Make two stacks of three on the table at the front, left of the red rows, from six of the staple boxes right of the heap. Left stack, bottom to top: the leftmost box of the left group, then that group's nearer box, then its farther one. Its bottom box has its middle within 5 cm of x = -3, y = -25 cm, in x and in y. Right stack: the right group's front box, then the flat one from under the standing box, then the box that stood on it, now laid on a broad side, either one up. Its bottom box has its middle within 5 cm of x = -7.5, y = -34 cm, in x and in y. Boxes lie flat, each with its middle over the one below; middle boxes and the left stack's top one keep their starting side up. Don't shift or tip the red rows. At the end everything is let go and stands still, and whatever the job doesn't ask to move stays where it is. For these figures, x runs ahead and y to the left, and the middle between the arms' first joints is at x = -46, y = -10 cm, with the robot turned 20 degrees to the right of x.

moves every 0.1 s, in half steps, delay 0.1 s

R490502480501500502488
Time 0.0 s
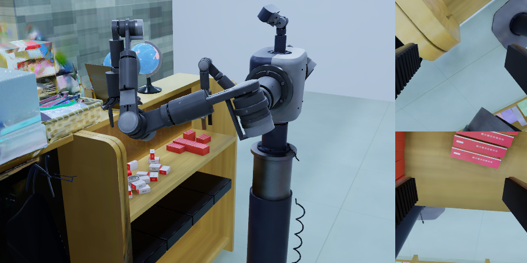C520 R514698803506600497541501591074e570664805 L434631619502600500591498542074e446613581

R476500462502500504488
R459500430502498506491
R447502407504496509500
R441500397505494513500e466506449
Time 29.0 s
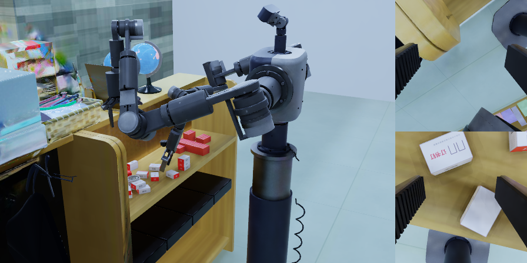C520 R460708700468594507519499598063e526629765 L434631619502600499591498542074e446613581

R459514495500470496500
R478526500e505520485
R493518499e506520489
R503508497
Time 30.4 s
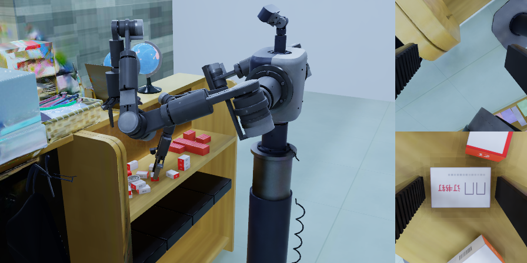C520 R451718699470595497489500599063e527632765 L434631619502600499591498542074e446613581

R499504498500500500471
R500502500500500500480
R501502502500500500490e504510498
R500502500500500500490e504510498
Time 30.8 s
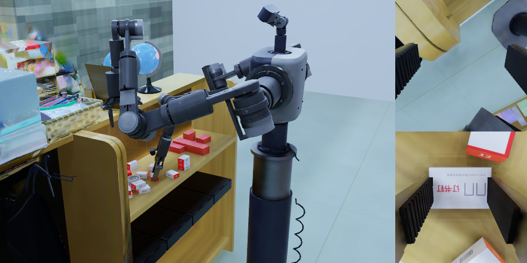C520 R451718699469595497489500599045e528632764 L434631619502600499591498542074e446613581

R501502497499500498490
R502500499
hold
hold
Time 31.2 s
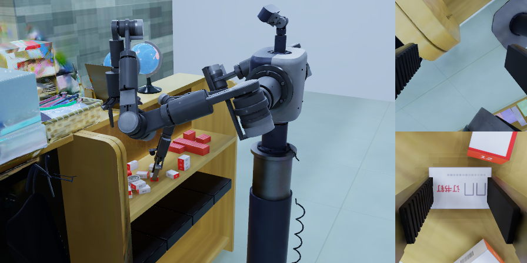C520 R450718698469595496488500599045e528633764 L434631619502600499591498542074e446613581

hold
R503486501
R503470501500498500490
R523462508499470503490
R542458518499446503490
R559470532500430500490
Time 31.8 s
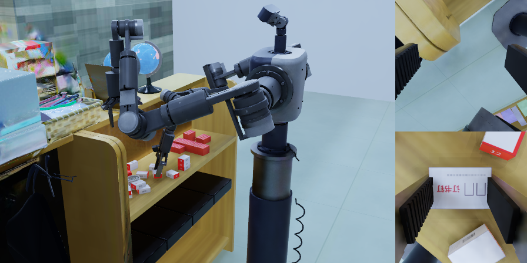C520 R455712697471595490472501596045e529632770 L434631619502600499591498542074e446613581

R569482537500418500490
R560496536500438500490e533514575
R548506532501462502490e529520551
R528514515500484500490
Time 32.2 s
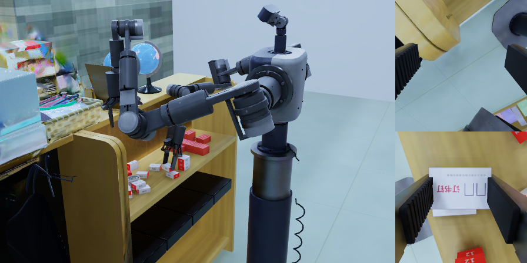C520 R468709704478595478428500570045e533632787 L434631619502600499591498542074e446613581

R510520509
R503516503
R503512501
R500506500
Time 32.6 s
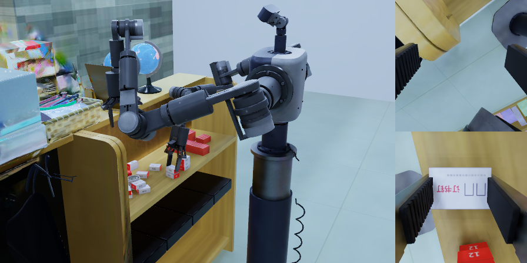C520 R471712704480595477425500566045e536634790 L434631619502600499591498542074e446613581

hold
hold
hold
R498498501500500500518
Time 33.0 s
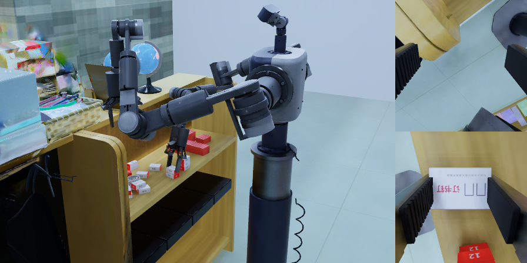C520 R471713704480595477425500566045e536634790 L434631619502600499591498542074e446613581

R500498500500500500518
R500486500500500500514
R500474500
R485468500499508503488
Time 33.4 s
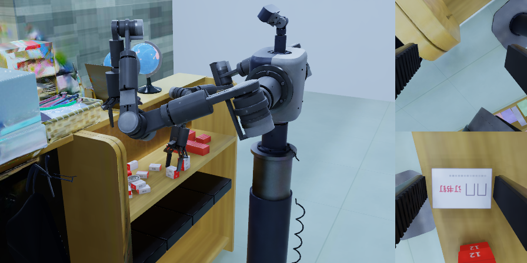C520 R471712704480595477425501566060e535634789 L434631619502600499591498542074e446613581

R470468499499514503488
R442478496497546503491
R419486492494578507500
R419494486496584510500
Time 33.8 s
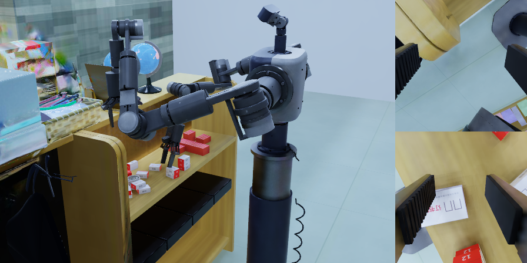C520 R462707706472594482447500585047e533632785 L434631619502600499591498542074e446613581

R420500485497588510500e478518399
R426508483499572507500e481516389
R432516476498556505500
R456522483499530503500
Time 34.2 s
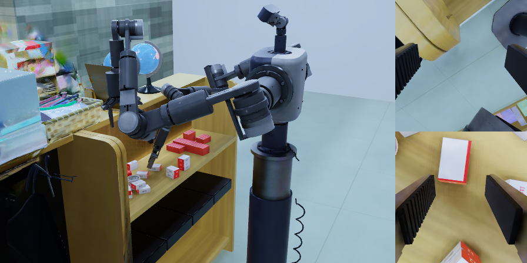C520 R443708706460592503506499600047e529634768 L434631619502600499591498542074e446613581

R480526489
R494516496
R500506500
hold
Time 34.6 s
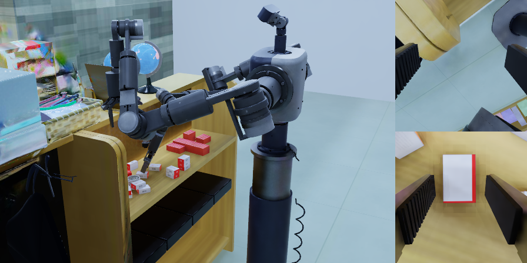C520 R439711704460592506514500599047e528634759 L434631619502600499591498542074e446613581

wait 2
R497510499
R493522499
R492524501
R492524501
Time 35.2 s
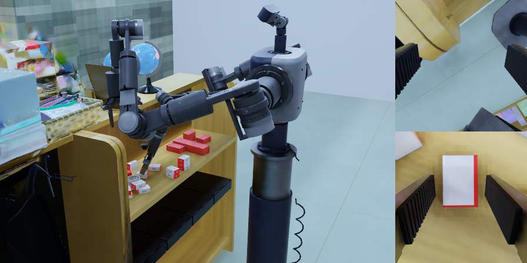C520 R438714704460591506514500599047e528634758 L434631619502600499591498542074e446613581

R494518500
R497512499
R498508501500500500471
R500504500500500500471
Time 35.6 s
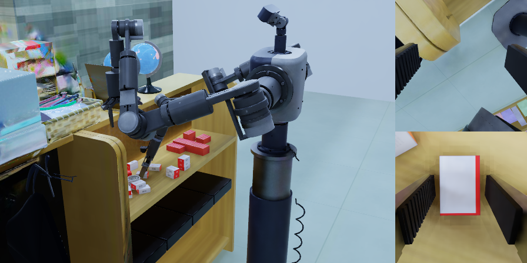C520 R437717704460592506514500599042e528635757 L434631619502600499591498542074e446613581

R500502500500500500480
R500500500500500500490
R500500500500500500490
R500500500500500500490
R502484499
R502468499
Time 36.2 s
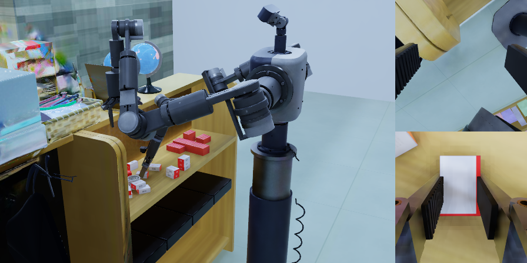C520 R437717704460592506514500599028e528635757 L434631619502600499591498542074e446613581

R520452502500514500490
R538442504500528500490
R567450501501540502490
R594462503501552502490
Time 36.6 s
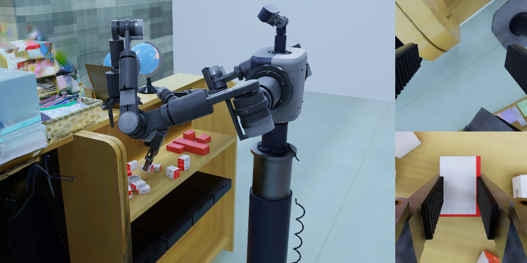C520 R444708704462592512530500595028e528633757 L434631619502600499591498542074e446613581

R599476499501550502490
R602490495500546500490e516536476
R583502496500532500490e517536484
R562510492497518499490
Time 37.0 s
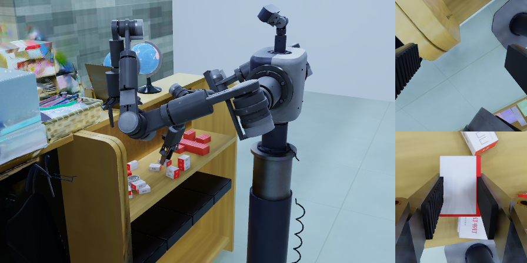C520 R464703707469591526563499578028e529637755 L434631619502600499591498542074e446613581

R533514497498506501490
R514518498
R506516500
R503512501
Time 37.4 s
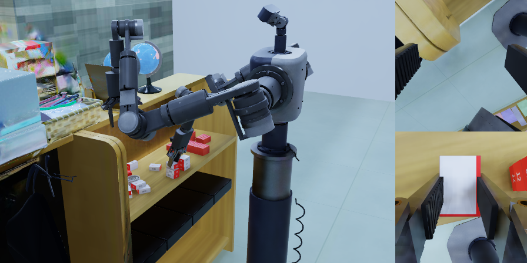C520 R471706705470591527567500575028e531641754 L434631619502600499591498542074e446613581

R501506502
hold
hold
hold
R499498498500502500518
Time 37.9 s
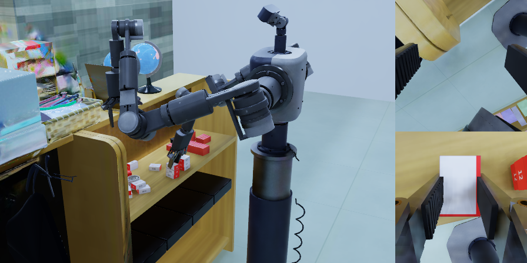C520 R472707705470591527567500575028e531642754 L434631619502600499591498542074e446613581

R500498500500502500518
R500486500500500500514
R500476500
R508460493
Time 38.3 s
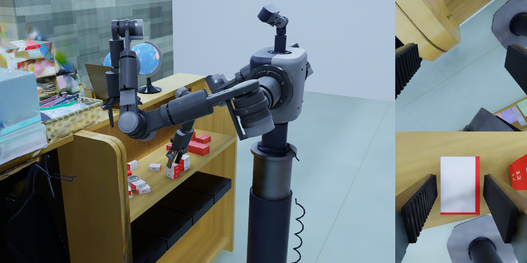C520 R472706706470591527567500574043e531641754 L434631619502600499591498542074e446613581

R517448489
R530442479
R541440473
R533456476
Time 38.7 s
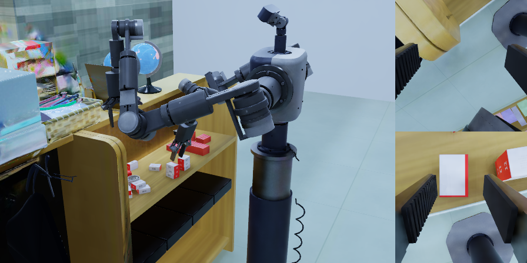C520 R477696703471591528568499574043e530638753 L434631619502600499591498542074e446613581

R523470482
R511486491
R500496496
hold
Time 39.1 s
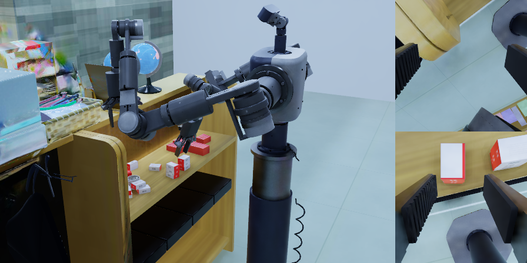C520 R481690700470591527567500574043e529637751 L434631619502600499591498542074e446613581

hold
hold
hold
hold
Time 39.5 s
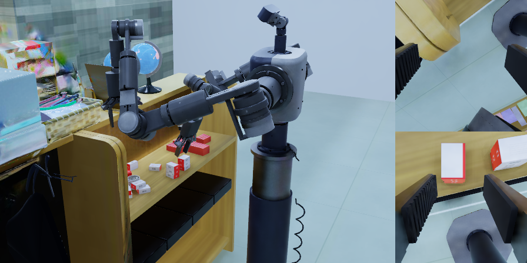C520 R481690700470591527567500574043e529637751 L434631619502600499591498542074e446613581

hold
hold
hold
hold
